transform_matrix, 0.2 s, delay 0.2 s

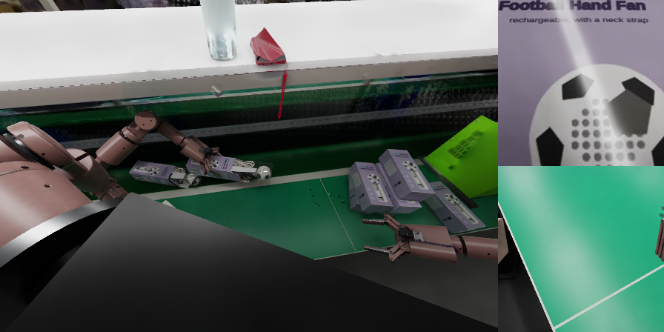R 323 -284 112, 2 82 -57, 100 -2 0, 81. L 424 274 104, 10 -72 -69, -99 -15 1, 78. Base. Head 19 53. Camera 57 22 681, 57 21 -79, 33 -94 -1
right matrix: 0.011 1.000 0.016 0.323 0.568 -0.019 0.823 -0.284 0.823 0.000 -0.568 0.112; gripper: 0.081
left matrix: 0.107 -0.989 0.104 0.424 -0.683 -0.149 -0.715 0.274 0.723 0.006 -0.691 0.104; gripper: 0.078
base: 0.000 0.000 0.000
head: 0.340 0.917

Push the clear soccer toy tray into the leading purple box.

right matrix: 0.013 1.000 0.015 0.320 0.577 -0.020 0.816 -0.258 0.816 -0.002 -0.577 0.096; gripper: 0.054
left matrix: 0.055 -0.997 0.048 0.371 -0.685 -0.073 -0.725 0.180 0.727 0.007 -0.687 0.101; gripper: 0.074
